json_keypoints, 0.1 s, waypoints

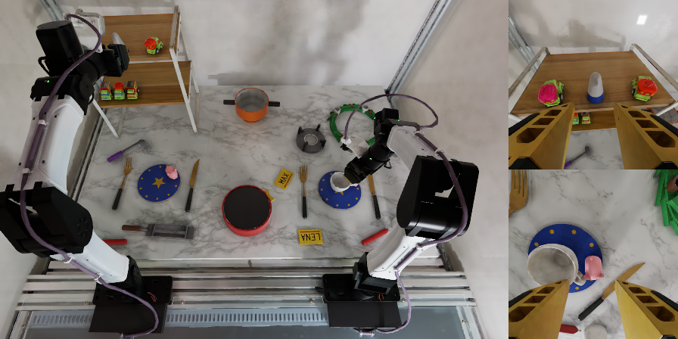R 333 -346 72, 13 9 -99, 62 -78 1, 55. L 512 343 378, 94 -2 -34, -2 -100 -1, 47. Camera -109 -6 850, 50 -1 -86, -1 -100 1
{"right": {"points": [317.6, -356.4, 190.9, 309.5, -316.3, 72.0, 356.1, -375.3, 72.7]}, "left": {"points": [399.1, 345.1, 418.8, 511.2, 309.5, 377.8, 512.6, 376.2, 378.2]}}

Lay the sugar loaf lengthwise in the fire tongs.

{"right": {"points": [318.1, -356.4, 191.6, 310.1, -316.1, 72.5, 357.5, -376.0, 73.6]}, "left": {"points": [424.2, 345.6, 414.2, 535.9, 308.7, 372.8, 537.9, 376.5, 373.2]}}
